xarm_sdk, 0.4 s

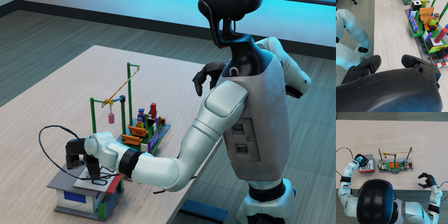R 184 -245 134, 5 77 -63, 100 -6 0, 37, tips -12 59 127, -12 104 125, -47 42 56. L 310 215 91, -9 11 -99, 72 -68 -14, 0, tips 8 77 122, 8 84 125, 46 40 54. Camera -291 1056 861, 37 -79 -50, -91 -42 0
right.set_servo_cartesian([184.1, -244.6, 134.0, 179.9, -50.9, 86.5])
right.set_gripper_position(324)
right.move_thumb(-12.1, 58.8, 127.0)
right.move_index(-11.9, 103.6, 125.2)
right.move_middle(-46.9, 42.4, 55.6)
left.set_servo_cartesian([310.3, 214.7, 90.8, -171.9, -1.0, 46.8])
left.set_gripper_position(0)
left.move_thumb(8.0, 77.1, 122.0)
left.move_index(7.6, 83.7, 124.6)
left.move_middle(45.7, 39.5, 54.2)

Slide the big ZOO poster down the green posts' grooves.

right.set_servo_cartesian([184.0, -244.7, 133.9, 179.9, -50.9, 86.5])
right.set_gripper_position(378)
left.set_servo_cartesian([305.1, 214.8, 96.9, -170.1, -0.2, 46.4])
left.move_thumb(7.9, 77.8, 121.6)
left.move_index(7.8, 84.3, 124.9)
